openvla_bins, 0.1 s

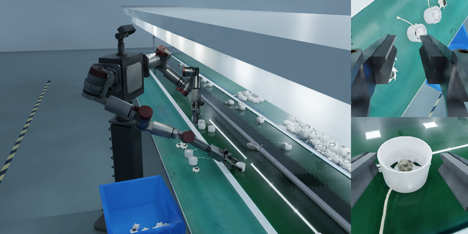R 361 275 1739, 87 48 8, -10 34 -93, 64. L 126 25 1972, -6 94 -35, -38 -34 -86, 25. Camera 871, 0 -94 -34

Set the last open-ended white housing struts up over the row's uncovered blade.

128 129 127 127 128 128 144 128 128 128 128 128 128 81
